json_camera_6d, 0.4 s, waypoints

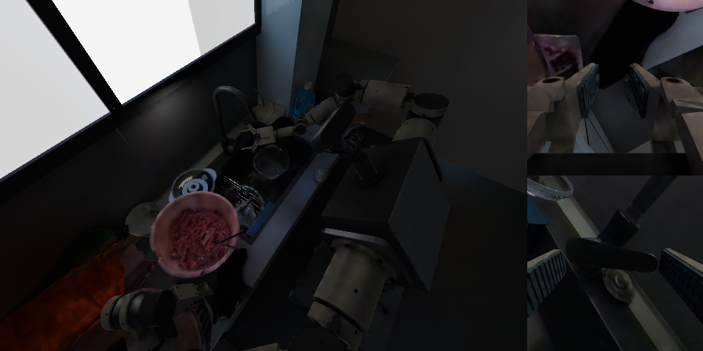R -120 -179 1106, -96 14 26, -16 -99 -6, 76. L -186 382 682, 29 39 87, 74 -67 5, 29. Camera 1132, 0 -55 -84
{"right": {"position": [-0.120, -0.179, 1.106], "rotation": [-0.249, 0.096, -0.964, -0.157, -0.986, -0.058], "gripper": 0.076}, "left": {"position": [-0.186, 0.382, 0.682], "rotation": [-0.600, -0.635, 0.486, 0.743, -0.667, 0.047], "gripper": 0.029}}

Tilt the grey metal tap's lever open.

{"right": {"position": [-0.119, -0.166, 1.106], "rotation": [-0.248, 0.094, -0.964, -0.157, -0.986, -0.056], "gripper": 0.076}, "left": {"position": [-0.206, 0.380, 0.678], "rotation": [-0.767, -0.470, 0.436, 0.529, -0.848, 0.017], "gripper": 0.028}}
